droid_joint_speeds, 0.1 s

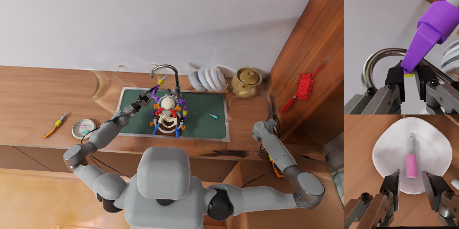R joints -99 -10 53 97 146 -14 58, 492 -589 47, 35 -37 -86, -74 -68 -1, 31. L joints 8 -39 38 -80 -15 -38 -11, 671 117 248, 64 -69 34, -29 -62 -73, 12. Camera -163 -35 1227, 55 3 -84, 6 -100 0

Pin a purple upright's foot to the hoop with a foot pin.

[-0.23, -0.17, 0.01, -0.21, 0.07, 0.03, -0.22, 0.70, 0.16, -0.04, -0.21, -0.04, 0.06, 0.05, 0.07, 1.00]
